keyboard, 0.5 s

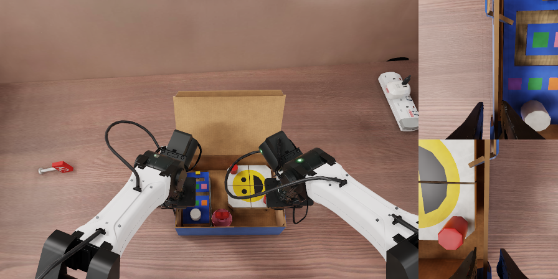R 165 813 282, 1 99 12, 100 -1 1, 14. L -92 811 285, -1 99 13, 100 1 -1, 15. Camera 898, -1 87 49, 100 1 0

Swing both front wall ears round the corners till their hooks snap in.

R> r1 s14 x1 L> d1 r1 s15 x1
